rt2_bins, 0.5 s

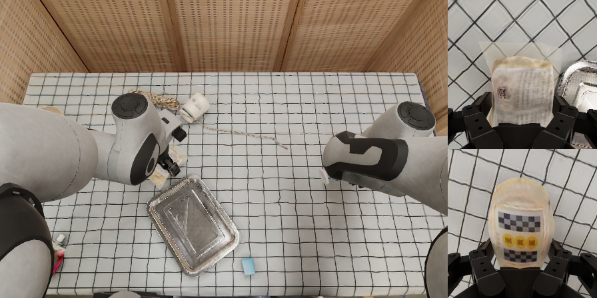R 435 -340 68, 0 0 -100, -93 -37 0, 68. L 420 199 56, -2 -1 -100, -61 -79 2, 75. Camera 152 0 874, 37 3 -93, 7 -100 0

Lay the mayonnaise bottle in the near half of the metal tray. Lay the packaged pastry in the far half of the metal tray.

0 128 128 128 128 128 128 170 70 95 127 128 129 100 30
